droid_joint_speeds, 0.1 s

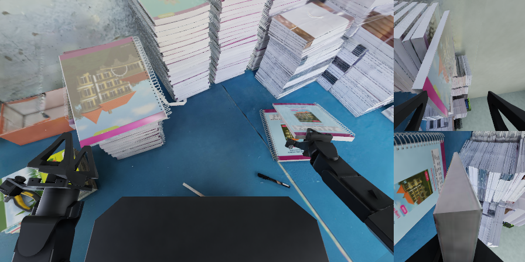R joints -4 35 26 -64 49 -6 16, 554 -420 181, 88 -20 -42, 43 2 90, 18. L joints -38 -11 12 124 100 -10 -4, 376 281 444, 99 -3 11, -11 -10 99, 79. Torso joints 318. Base. Camera 218 27 784, 49 0 -87, 0 -100 0

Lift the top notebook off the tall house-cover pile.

[0.00, 0.00, 0.00, 0.00, 0.00, 0.00, 0.00, 1.00, 0.02, 0.09, 0.01, 0.04, 0.11, -0.04, 0.01, 0.20, 0.000, 0.000, 0.000, 0.00]
